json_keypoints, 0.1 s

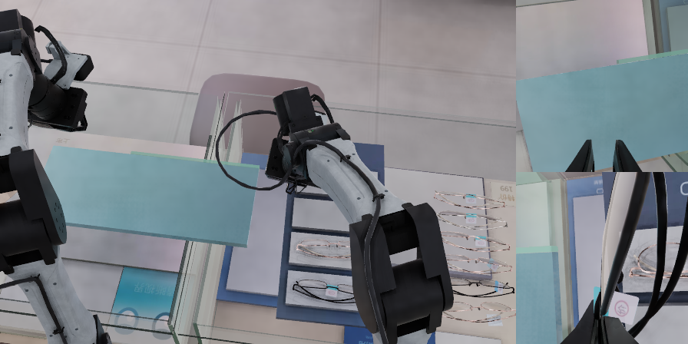R 414 2 91, 40 19 -90, 5 -98 -18, 3. L 373 376 174, 30 -13 -94, -6 -99 12, 15. Camera -155 -65 976, 52 12 -84, 22 -98 0
{"right": {"points": [366.6, -20.3, 198.6, 413.8, 13.6, 93.0, 415.0, -9.5, 88.8]}, "left": {"points": [336.8, 391.7, 287.1, 372.1, 358.6, 175.9, 374.2, 393.6, 171.7]}}

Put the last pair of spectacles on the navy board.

{"right": {"points": [356.6, -42.8, 192.0, 407.0, -4.6, 89.6, 402.0, -22.6, 82.4]}, "left": {"points": [336.7, 391.8, 286.9, 371.9, 358.3, 175.7, 374.0, 394.1, 171.4]}}
